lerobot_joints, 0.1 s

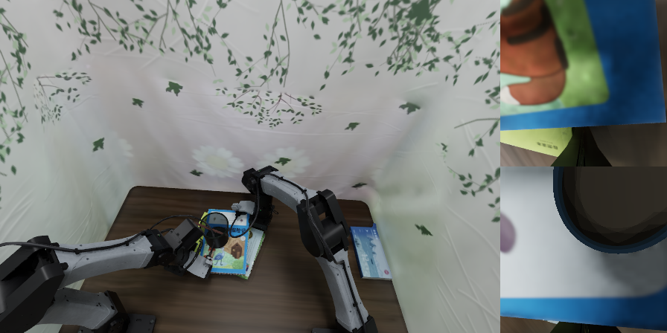R joints 35 134 109 -74 -8 -38, 323 -65 23, -21 2 -98, 93 -29 -20, 0. L joints -43 78 34 -28 -9 66, 204 164 22, 32 -10 -94, -89 29 -34, 0. Camera -112 -33 826, 68 2 -73, 6 -100 3
{"right_j1.pos": 35.1, "right_j2.pos": 133.9, "right_j3.pos": 108.7, "right_j4.pos": -74.0, "right_j5.pos": -7.7, "right_j6.pos": -38.4, "right_grip.pos": 0, "left_j1.pos": -43.0, "left_j2.pos": 77.9, "left_j3.pos": 33.9, "left_j4.pos": -28.0, "left_j5.pos": -8.7, "left_j6.pos": 66.4, "left_grip.pos": 0}

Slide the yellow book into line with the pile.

{"right_j1.pos": 35.3, "right_j2.pos": 130.8, "right_j3.pos": 106.4, "right_j4.pos": -73.6, "right_j5.pos": -9.7, "right_j6.pos": -35.5, "right_grip.pos": 0, "left_j1.pos": -42.3, "left_j2.pos": 78.3, "left_j3.pos": 34.9, "left_j4.pos": -26.7, "left_j5.pos": -8.1, "left_j6.pos": 69.1, "left_grip.pos": 0}
